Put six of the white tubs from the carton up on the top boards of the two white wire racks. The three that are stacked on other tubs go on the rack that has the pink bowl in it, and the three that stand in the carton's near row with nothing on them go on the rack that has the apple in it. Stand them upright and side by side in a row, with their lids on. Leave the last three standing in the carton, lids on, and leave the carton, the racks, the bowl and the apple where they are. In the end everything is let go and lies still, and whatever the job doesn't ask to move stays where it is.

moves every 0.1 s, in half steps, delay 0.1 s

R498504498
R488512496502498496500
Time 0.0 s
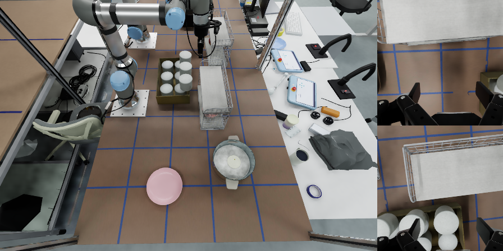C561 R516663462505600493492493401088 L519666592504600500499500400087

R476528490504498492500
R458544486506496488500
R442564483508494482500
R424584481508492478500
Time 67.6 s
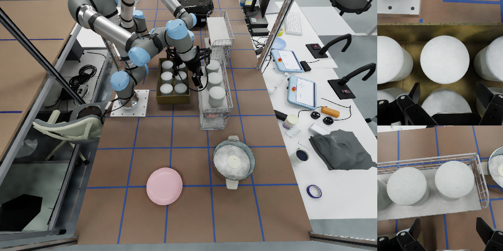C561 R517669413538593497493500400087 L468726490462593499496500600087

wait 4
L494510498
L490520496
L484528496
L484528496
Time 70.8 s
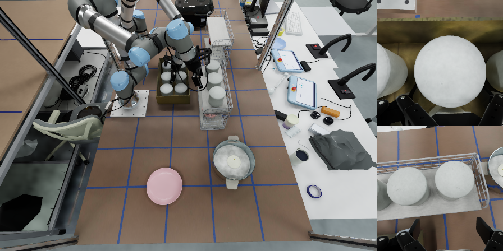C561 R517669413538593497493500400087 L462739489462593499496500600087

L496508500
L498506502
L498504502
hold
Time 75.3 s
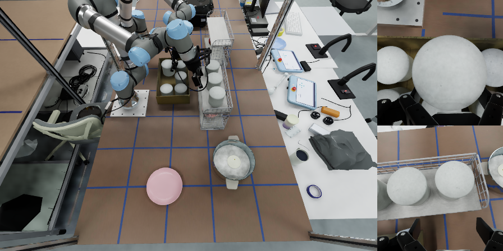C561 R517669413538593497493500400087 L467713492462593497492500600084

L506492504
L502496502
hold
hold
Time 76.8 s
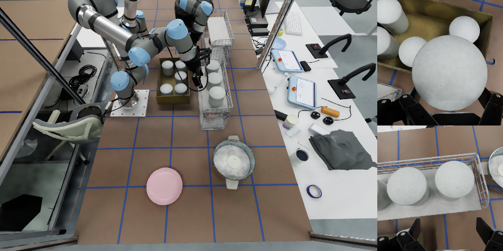C561 R517669413538593497493500400087 L501702522465593487465500594084

L612456665500466500490
L627444717500458500490
L627436753500452500490
L598446709500460500490
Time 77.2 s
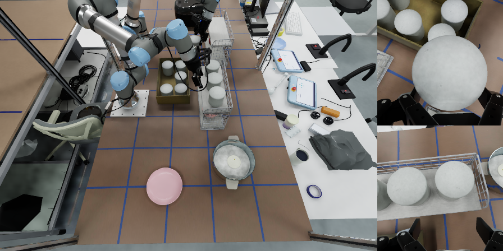C561 R517669413538593497493500400087 L517696545467593481450500586084

L591444723502458500490
L570450705502462500490
L552458671502468500490
L535470624500478500490
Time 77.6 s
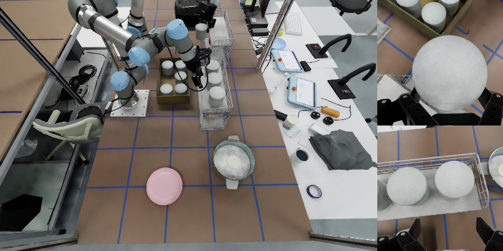C561 R517669413538593497493500400087 L527689571471593476435500576084

L519482576500486500490
L510492540500494500490
L504496520
L502498508
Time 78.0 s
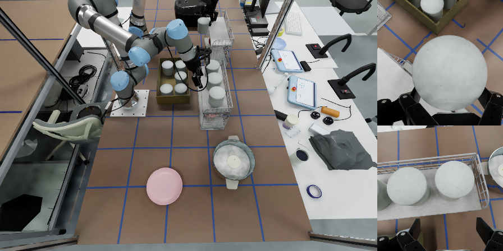C561 R517669413538593497493500400087 L530687580472593474431500572084

L500500504
hold
hold
hold
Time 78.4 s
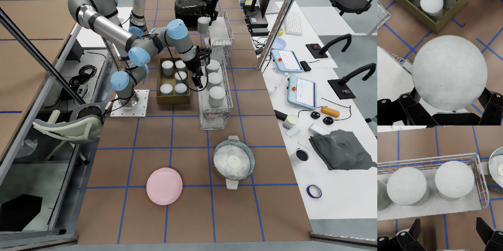C561 R517669413538593497493500400087 L530687581472593474431499573084

hold
L520500520500494500490
L571496571500482500490
L632492644500464500490
L675494716500450500490
L648496688500456500490
L642500708500454500490
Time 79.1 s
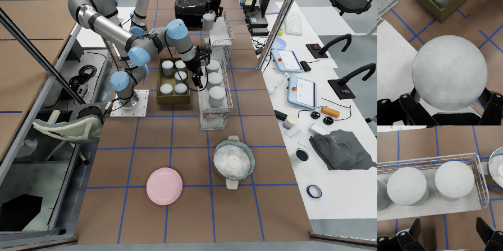C561 R517669413538593497493500400087 L545685598477593471421500562084

L610504677500462500490
L578504631500472500490
L549504585498482500490
L527504548498490500490
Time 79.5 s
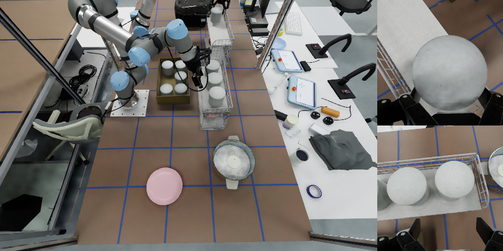C561 R517669413538593497493500400087 L558685618481593468413500550084

L514504524
L506504510
L504504504
hold
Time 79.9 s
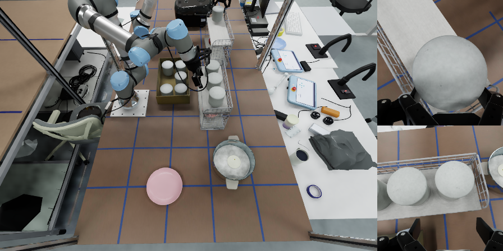C561 R517669413538593497493500400087 L559686621482593467412500548084

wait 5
L498502498
L498506498
L498508498
L500510500
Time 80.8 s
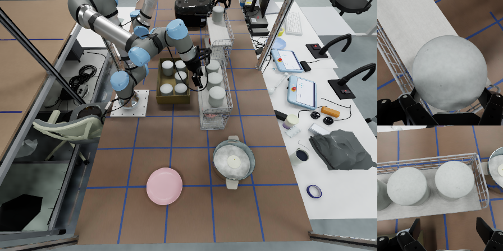C561 R517669413538593497493500400087 L559687621482593467412500548084

L500508500
L500508500
L500508502
L500508502
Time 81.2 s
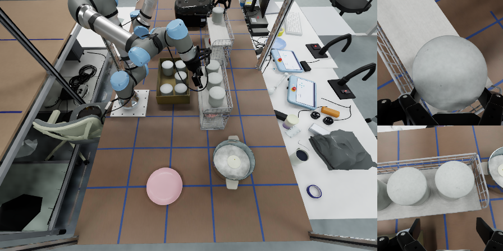C561 R517669413538593497493500400087 L559688620482593467412500548084

L500506502
L500506502
L500506502
L500506502
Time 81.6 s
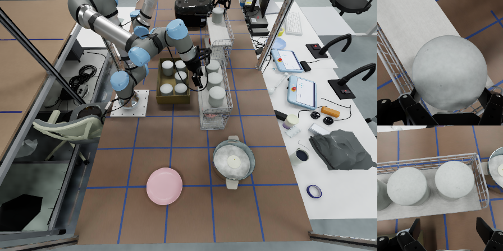C561 R517669413538593497493500400087 L559689620482593467412500548084

L500506502
L500506502
L500508502
L500506502
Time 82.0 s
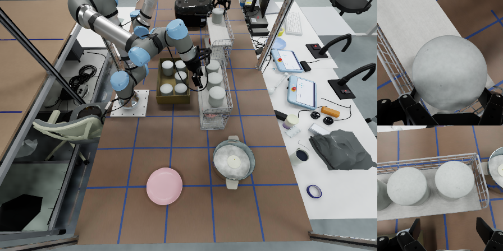C561 R517669413538593497493500400087 L559690620482593467412500548084

L500504502
hold
hold
hold
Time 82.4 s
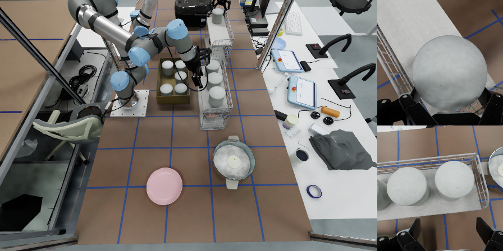C561 R517669413538593497493500400087 L559691620482593467412500548084

hold
hold
L500498500500500500514
hold
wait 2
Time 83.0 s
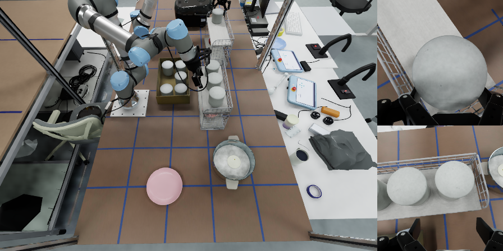C561 R517669413538593497493500400087 L559690621482593467412500548084

hold
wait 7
L506500510
L512498518
L512486522
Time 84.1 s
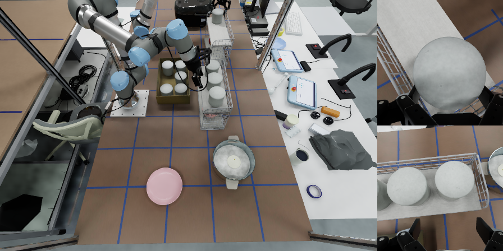C561 R517669413538593497493500400087 L559690621482593467412500548087

L512478524
L510468520
L508462518
L508458516
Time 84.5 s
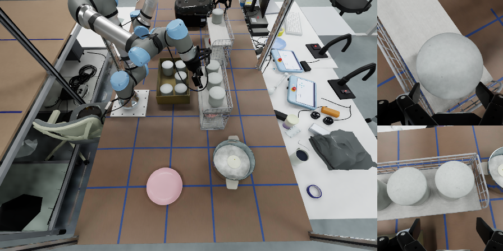C561 R517669413538593497493500400087 L561687623482593467412500548087

L506466514
L506466514
L504464514
L506462514
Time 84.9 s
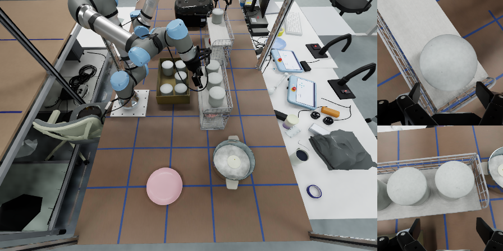C561 R517669413538593497493500400087 L562682625482593467412500548087

L506458514
L506458516
L504466512
L504478510
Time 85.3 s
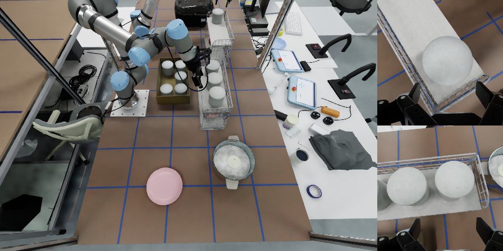C561 R517669413538593497493500400087 L562677626482593467412500548087

L502488506
L502496506
L500500504
L500502504
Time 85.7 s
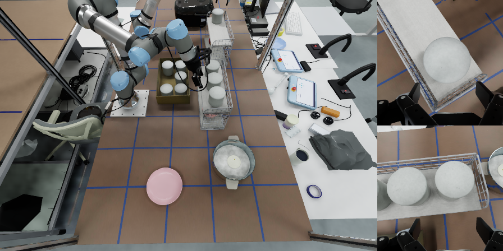C561 R517669413538593497493500400087 L563675626482593467412500548087

hold
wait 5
L496500472500504500500
L483504398500512500500
L458510294502526500500
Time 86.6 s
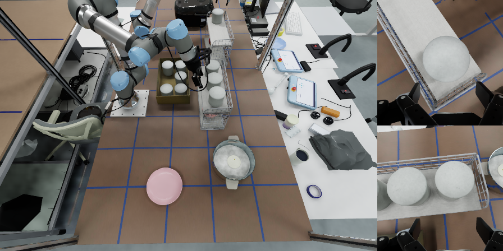C561 R517669413538593497493500400087 L562676625481593467413500549087

L414512183502540500500
L421510221502536500500
L434506289500528500500
L393512249500534500500
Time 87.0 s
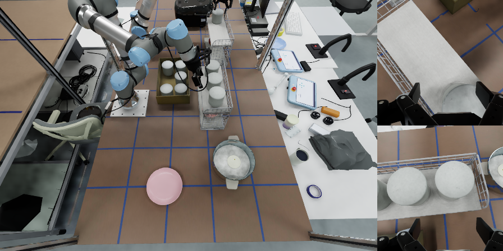C561 R517669413538593497493500400087 L555677594477593471421499561087

L414508309500526500500
L353516234500538498500
L376512289500530498500
L321518244500540498500
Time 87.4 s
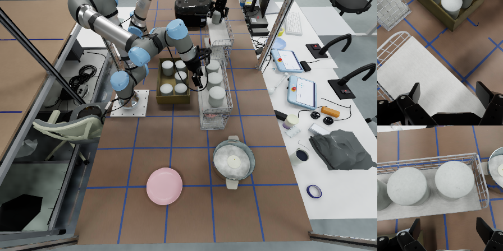C561 R517669413538593497493500400087 L542679567473593474429499570087

L356514306500530500500
L315518286498536500500
L358512344498526500500
L340514344498528500500
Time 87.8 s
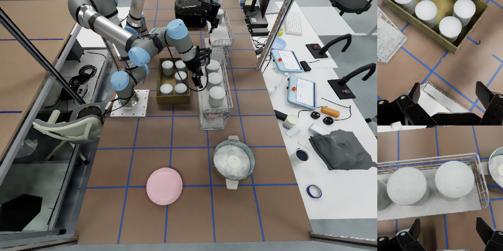C561 R517669413538593497493500400087 L523681542470593478440499580087

L361512374500524500500
L395508409500518498500
L429504441500512498500
L462502468500506498500
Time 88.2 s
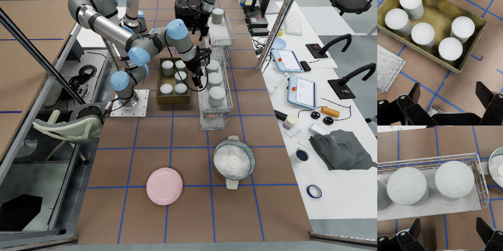C561 R517669413538593497493500400087 L508683528468593481447499585087

L480500484
L490498492
L496498496
hold
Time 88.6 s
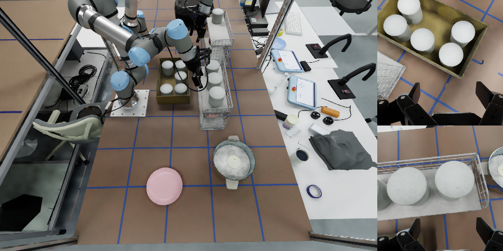C561 R517669413538593497493500400087 L506683526468593481448500586087

hold
L504498502
L504498502
L504498502
L504500502
L502500502
hold
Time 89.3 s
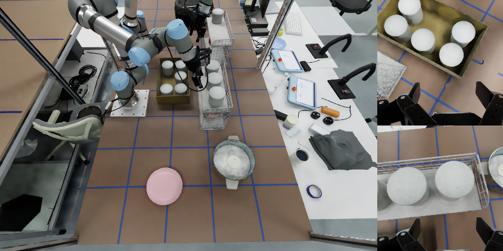C561 R517669413538593497493500400087 L506683526468593481448500585087

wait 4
L494518468500506500500
L473562388500516500500
L431624279500532500500
L434614293500530500500
L379666217500540500500
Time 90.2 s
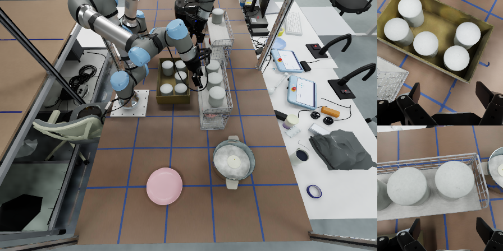C561 R517669413538593497493500400087 L502691511467593484455499589087

L395630281498532500500
L416598337498522500500
L370630300498530500500
L394600347500522500500
